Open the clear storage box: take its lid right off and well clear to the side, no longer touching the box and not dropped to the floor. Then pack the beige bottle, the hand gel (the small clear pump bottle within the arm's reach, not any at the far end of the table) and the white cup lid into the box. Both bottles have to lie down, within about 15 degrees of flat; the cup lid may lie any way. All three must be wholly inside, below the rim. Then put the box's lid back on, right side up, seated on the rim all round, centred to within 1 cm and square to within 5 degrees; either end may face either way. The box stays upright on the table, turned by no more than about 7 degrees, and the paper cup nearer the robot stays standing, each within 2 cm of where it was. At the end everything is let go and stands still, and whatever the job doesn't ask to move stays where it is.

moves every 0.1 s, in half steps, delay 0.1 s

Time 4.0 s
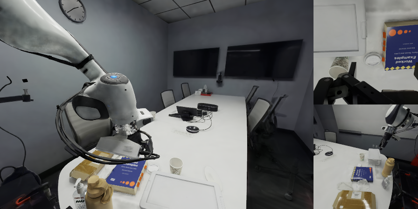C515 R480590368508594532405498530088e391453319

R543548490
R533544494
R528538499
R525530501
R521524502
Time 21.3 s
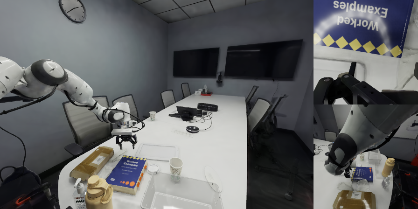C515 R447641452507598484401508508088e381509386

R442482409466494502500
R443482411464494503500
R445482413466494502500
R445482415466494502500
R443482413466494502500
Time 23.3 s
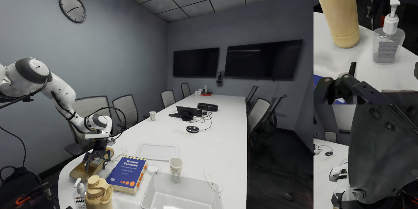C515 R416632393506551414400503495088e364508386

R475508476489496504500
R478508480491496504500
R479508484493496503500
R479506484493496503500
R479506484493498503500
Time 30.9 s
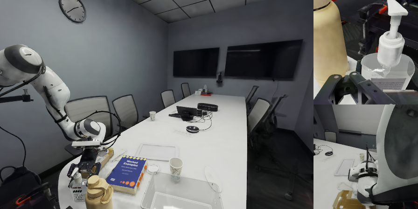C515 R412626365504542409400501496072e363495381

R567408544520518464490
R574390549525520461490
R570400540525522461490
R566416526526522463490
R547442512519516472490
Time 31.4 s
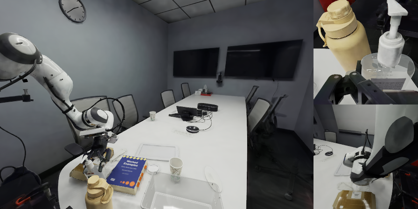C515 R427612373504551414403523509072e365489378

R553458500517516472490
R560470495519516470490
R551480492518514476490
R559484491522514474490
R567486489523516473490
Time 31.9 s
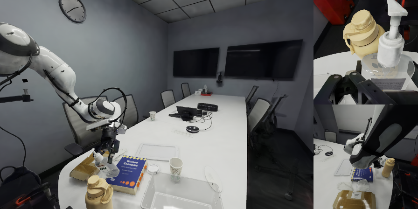C515 R439604374504557418411540523072e368484375

R557490491522514478490
R565492486522518478490
R570494485524520475490
R561498489522516478490
R567498488524518477490
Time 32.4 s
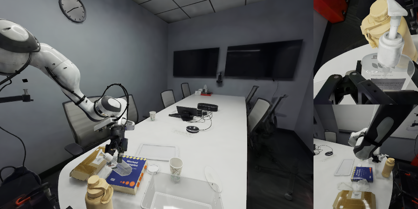C515 R453602372505563423422551537072e371483374

R571500487526520475490
R561502489525518479490
R565502488525520479490
R569504489526524477490
R560506495525522479490
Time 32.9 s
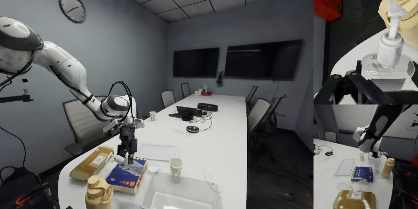C515 R467601368506569428436558551072e377482373

R568506495527524479490
R575506498526524477490
R567506502525520479490
R575508500525522479490
R583510499526526477490
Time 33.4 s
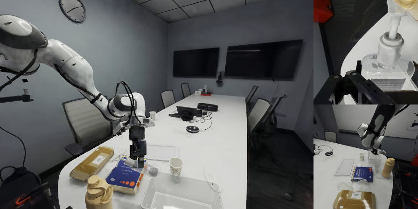C515 R481601363506577436455559567072e384482372

R574512503523522479490
R581516499522524478490
R587520500522526476490
R574520504519522480490
R578530506521524480490
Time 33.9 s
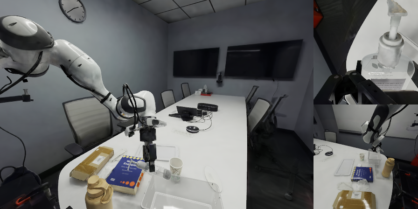C515 R493602361505582444473556579072e392484371

R585538507522528478490
R571536511519522480490
R573548509521524480490
R574560513521526480490
R564558515519522482490
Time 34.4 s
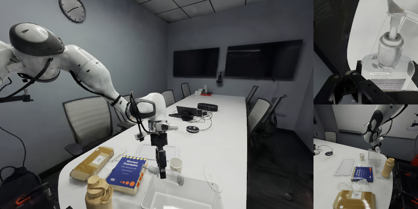C515 R505607359505587451494549587072e400489372

R561568513519522482490
R559578513519522482490
R556580514519522482490
R549588511515518485490
R542594508514514487490
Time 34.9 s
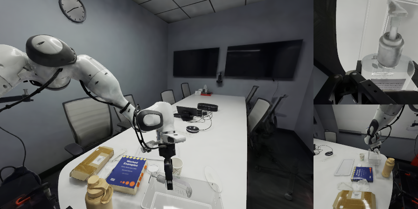C515 R514621358506591459513540591072e410498372

R534580508510510490490
R525582505509506492490
R519584505507502493490
R513590506507500493490
R511590502507498493490
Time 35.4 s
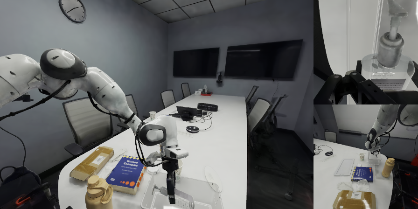C515 R516634356505592461519538591072e415506372

R511572504505498493490
R513560504505498493490
R513548506505498493490
R514542508507498495490
R512536508507498495490
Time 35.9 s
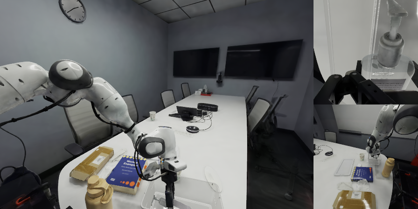C515 R515647355506592460519538591072e418514372

R512530508507498495490
R512524508507498495490
R510522508505498495490
R508522509505498495490
R507522507505498495490
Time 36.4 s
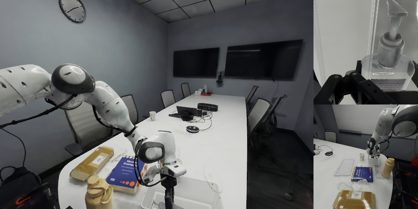C515 R514652354505592461519538591072e420517372

R507520507507498493490
R510516508507498493490
R510510508507498493490
R510506508505498495514
R510504508505498495509
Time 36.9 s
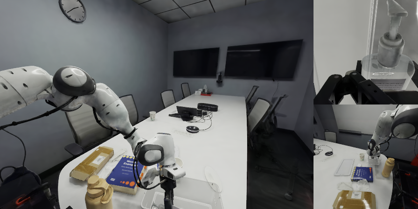C515 R514654354506592461519537591072e420518372

R510504508505498495509
R510504508505498495500
R507504507506498497500
R503504504
hold
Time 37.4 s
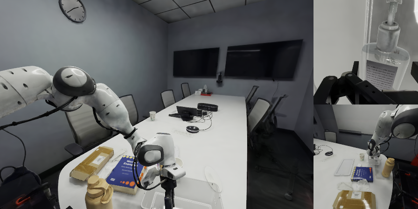C515 R515654355508592463520535591081e420518372

hold
hold
hold
hold
hold
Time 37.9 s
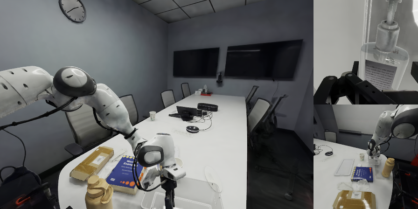C515 R515655355508593464519534592081e420518372

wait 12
R498466509
R497436515
R493406520
R489388518
R483380515
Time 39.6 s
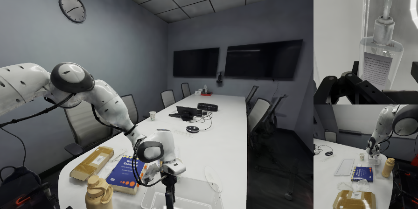C515 R516648358510593465520532593081e418514372

R478380512495500505500
R466380504496500511507
R453380499497500517507
R429388489504498530505
R411394480507496539500
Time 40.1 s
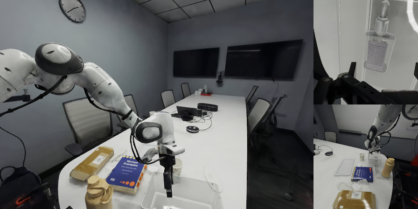C515 R513629362506594467518532593088e412500371

R398404474511496547500
R393410469513496550500
R394416469515496550500
R396418468517496550500
R397420470517496550500
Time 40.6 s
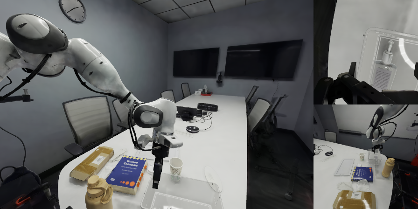C515 R494613359478595476507526596088e410483360

R397422470517496550500
R397422472519496549500
R399422470519496547500
R401422470519496547500
R401422470519498547500
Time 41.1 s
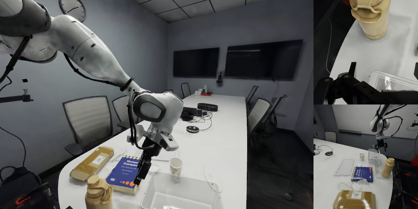C515 R475601356450586489498512599088e411474350

R401422470519498547500
R403422471519500545500
R433442478512500532500
R463462485504502520500
R484478491500502508500
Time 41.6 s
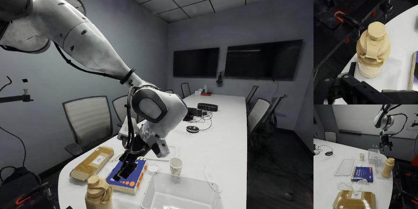C515 R460591352432573497494499600088e411469343

R493488493495502505500
R497490493495502505500
R498490490494502503500
R502490489494504503500
R504492491494502501500
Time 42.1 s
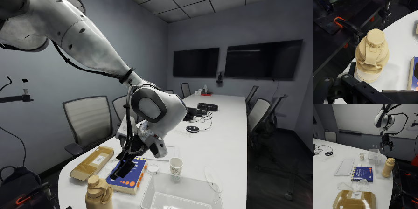C515 R458589352430571498494497600088e411469342

R505494493494502501500
R505494495
R506496497
R504498499
hold
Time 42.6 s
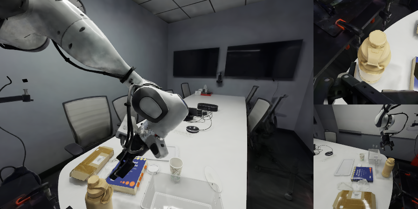C515 R459588351429571497496499600088e412469342

hold
hold
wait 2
R502504498500492500500
R504504499500484500500
R483524497500484500500
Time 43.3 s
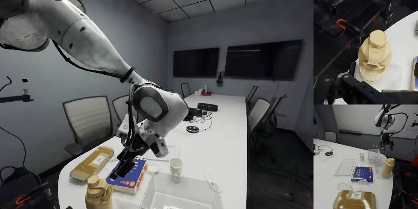C515 R459588351429571496494501600088e412469342

R460546495502488500500
R448560491502492500500
R437576487504494497500
R430582487504496497500
R439570491506496497500
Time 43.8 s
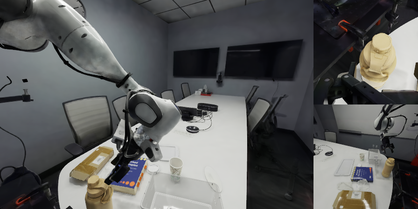C515 R452595350428569491490502599088e411469343

R442566495506498497500
R447564500507498495500
R454556503507500495500
R460550503507500495500
R474536503507502495500
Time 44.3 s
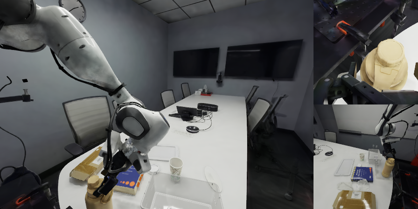C515 R442604348428569489488503599088e410469344

R487526505507502495500
R493518505507502495500
R497516507507500495500
R497516507507500495460
R497516507507500497460
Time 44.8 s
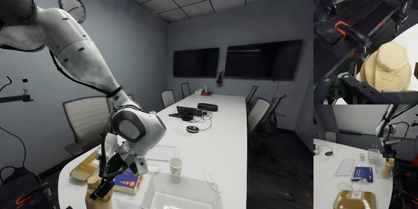C515 R440606348429569490488502599086e410469344

R494512503506502497460
R498508500504502497460
R500506498502500498460
R500506498502500498460
R500506500500500498460
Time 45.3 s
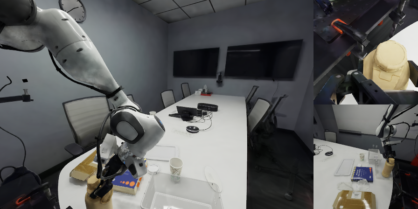C515 R440607349429570492489500599069e409469345

R500506500
R500506500
R500506500
R500506500
R500480498
R500456498
R500430500
R500406500
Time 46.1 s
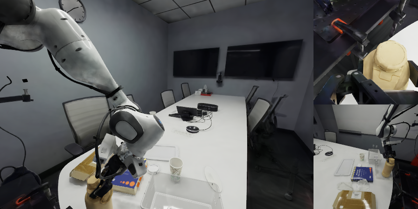C515 R440607349430571492489500599069e408468344

R500410498
R495422495
R490440492497502505490
R488454490493500507490
R490460488493500507490
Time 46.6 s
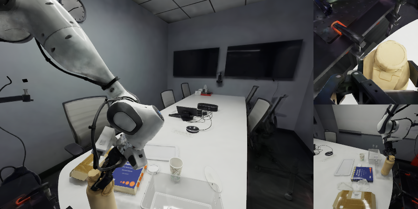C515 R441600350432573494488497599069e405464340

R492466491493500505490
R499474496
R502482500
R504492501
R504498501
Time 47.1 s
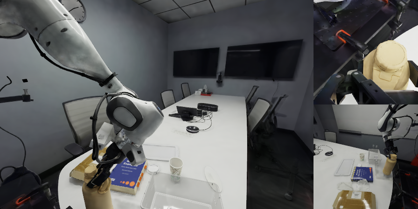C515 R439595349430571492488500599069e404462337

R504504499
R504504499
R504504499
R504504499
R504506499
R502506500
R500506500
R500506500
R500504502
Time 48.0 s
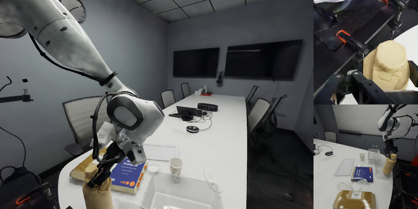C515 R440595349430571492489501599069e404462337

hold
hold
hold
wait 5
R513462524501504496490
R529426545500510492490
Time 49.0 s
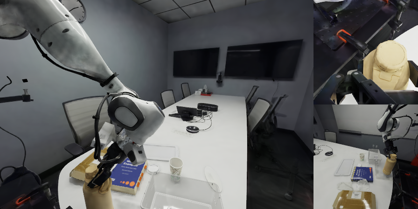C515 R440595349430571491488501599069e404462337

R547394565499516486490
R557372575499520482490
R574374570498522478490
R590384556498524478490
R594412537496524478490
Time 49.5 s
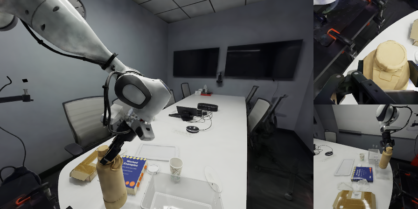C515 R452576361436577499499500600069e401459332

R596436523494522481490
R593454517495522485490
R565472512496516491490
R572480513496518491490
R578486516498518490490
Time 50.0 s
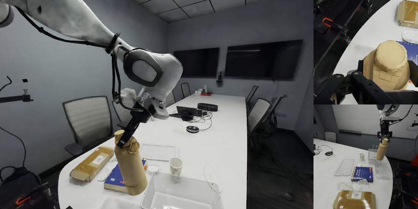C515 R466567363444583504508500600069e401458330

R593484519498522488490
R575488519499518492490
R581488518499518492490
R587488518500518490490
R599486520500522488490
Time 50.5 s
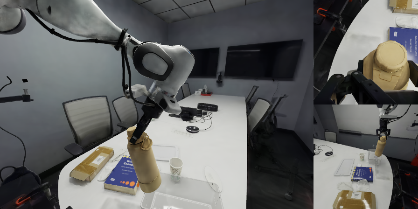C515 R479563364449586509516500599069e405461332

R581490518500518490490
R585490517500518492490
R591492518500520492490
R604492521500522490490
R585496519500518490490
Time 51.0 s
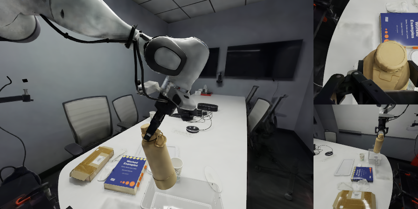C515 R494561364456589515527497596069e411465335

R587502520500518490490
R592506524500520490490
R604508525502524487490
R586508523502518489490
R586526525502520489490
